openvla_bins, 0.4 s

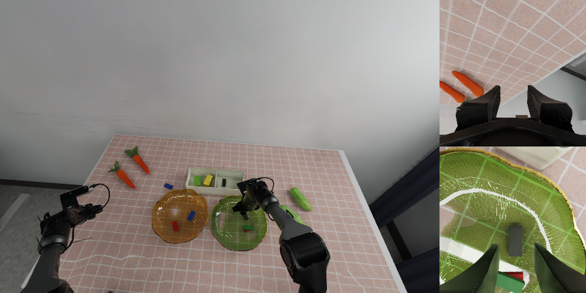R 113 277 907, -8 57 82, 92 -27 28, 34. L -509 252 788, -27 18 95, -90 31 -32, 36. Camera 903, 3 -68 -73

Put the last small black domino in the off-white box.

129 133 130 127 128 126 89 128 128 128 128 128 128 92
